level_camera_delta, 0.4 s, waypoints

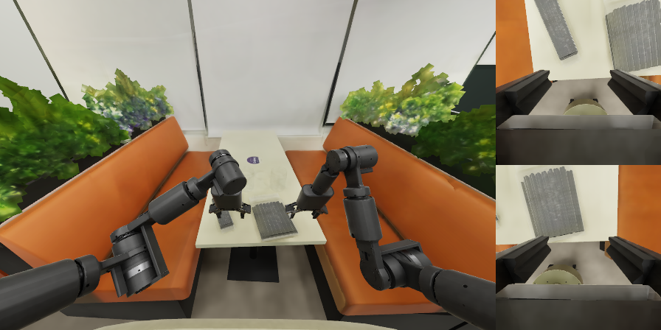R 222 537 468, 0 95 31, 100 0 -1, 78. L -65 539 470, 1 95 30, 100 -1 -1, 78. Base. Camera 703, 0 53 85, 100 0 0

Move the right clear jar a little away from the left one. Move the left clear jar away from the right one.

R500500500501501500500 L500500500500499500500 B520499500
